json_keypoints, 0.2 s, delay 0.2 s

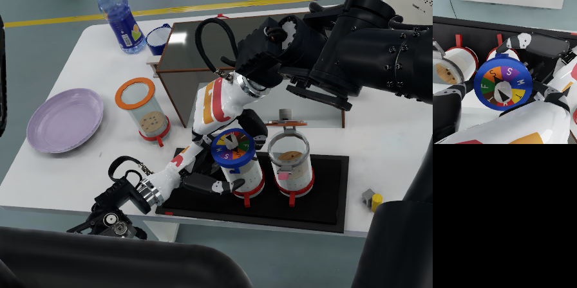R 384 -2 137, -1 0 -100, -9 100 0, 75, tips -7 83 204, -9 180 212, -16 119 145, -37 124 145, -55 128 144. L 385 1 77, -1 -97 -24, 100 -1 0, 65, tips -16 103 185, -14 193 188, 1 134 131, 21 141 129, 39 150 128. Camera -16 -215 715, 54 32 -77, 21 -95 -25
{"right": {"points": [384.8, -1.3, 257.3, 388.6, -48.9, 137.5, 379.6, 45.3, 137.1], "thumb": [-6.9, 83.4, 204.3], "index": [-8.6, 180.1, 212.3], "middle": [-16.1, 119.1, 144.8], "ring": [-36.6, 123.6, 145.0], "little": [-55.0, 128.3, 144.3]}, "left": {"points": [386.0, 117.2, 105.1, 427.6, 0.2, 76.7, 342.3, 1.1, 76.5], "thumb": [-16.5, 102.5, 185.4], "index": [-13.5, 193.1, 188.1], "middle": [1.2, 134.1, 131.1], "ring": [20.7, 140.9, 129.2], "little": [38.6, 149.9, 128.3]}}

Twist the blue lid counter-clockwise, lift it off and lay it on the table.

{"right": {"points": [383.1, -2.7, 289.7, 380.8, -26.8, 169.7, 385.7, 21.3, 169.7], "middle": [-16.1, 119.1, 144.7]}, "left": {"points": [385.9, 116.9, 105.1, 404.4, 0.1, 76.6, 364.8, 0.6, 76.5], "thumb": [-16.5, 102.4, 185.3], "index": [-13.5, 192.8, 188.1], "little": [38.5, 149.9, 128.3]}}
